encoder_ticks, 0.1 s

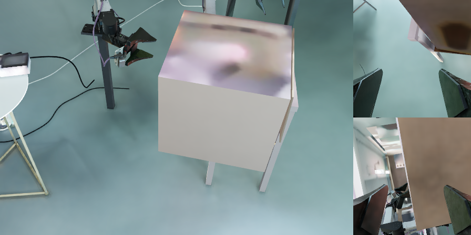R joints 23 123 105 2 -49 80, 462 75 863, 28 94 -19, -11 -17 -98, 87. L joints 106 82 84 -75 62 100, 49 598 865, 81 37 -45, 17 -89 -42, 87. Camera 1708 303 1802, -68 -6 -73, -12 99 4
2307,3451,3241,2065,1486,2963,87,3252,2984,2998,1199,2750,3183,87

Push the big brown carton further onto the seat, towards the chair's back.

done
